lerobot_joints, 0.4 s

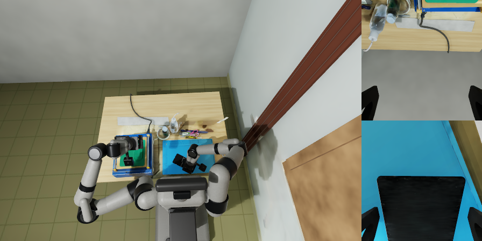R joints -51 30 -97 -97 -109 -51 -22, 244 -72 18, -1 0 -100, -88 47 1, 89. L joints 51 83 116 -134 27 -67 -92, 276 248 444, 57 -4 -82, 0 100 -5, 89. Camera -115 8 1382, 47 -1 -88, -3 -100 0
{"right_j1.pos": -51.3, "right_j2.pos": 30.2, "right_j3.pos": -97.1, "right_j4.pos": -97.1, "right_j5.pos": -108.9, "right_j6.pos": -51.4, "right_j7.pos": -22.1, "right_grip.pos": 99, "left_j1.pos": 51.0, "left_j2.pos": 83.0, "left_j3.pos": 116.2, "left_j4.pos": -134.4, "left_j5.pos": 27.4, "left_j6.pos": -67.0, "left_j7.pos": -92.2, "left_grip.pos": 99}

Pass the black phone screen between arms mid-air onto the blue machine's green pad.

{"right_j1.pos": -51.0, "right_j2.pos": 29.9, "right_j3.pos": -97.1, "right_j4.pos": -96.4, "right_j5.pos": -109.3, "right_j6.pos": -51.0, "right_j7.pos": -21.5, "right_grip.pos": 100, "left_j1.pos": 51.0, "left_j2.pos": 83.0, "left_j3.pos": 116.2, "left_j4.pos": -134.4, "left_j5.pos": 27.4, "left_j6.pos": -67.0, "left_j7.pos": -92.2, "left_grip.pos": 99}
